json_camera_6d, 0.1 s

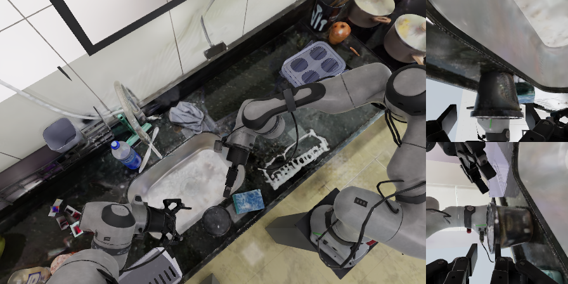R 48 185 914, -30 95 -11, 5 13 99, 26. L -81 284 902, 81 22 54, 3 -94 34, 88. Camera 1027, 0 -32 -95
{"right": {"position": [0.048, 0.185, 0.914], "rotation": [-0.954, -0.288, 0.084, 0.049, 0.127, 0.991], "gripper": 0.026}, "left": {"position": [-0.081, 0.284, 0.902], "rotation": [-0.579, 0.260, 0.773, 0.027, -0.941, 0.337], "gripper": 0.088}}

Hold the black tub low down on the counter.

{"right": {"position": [0.042, 0.188, 0.922], "rotation": [-0.950, -0.297, 0.099, 0.062, 0.129, 0.990], "gripper": 0.027}, "left": {"position": [-0.076, 0.276, 0.908], "rotation": [-0.572, 0.258, 0.779, 0.010, -0.947, 0.321], "gripper": 0.088}}
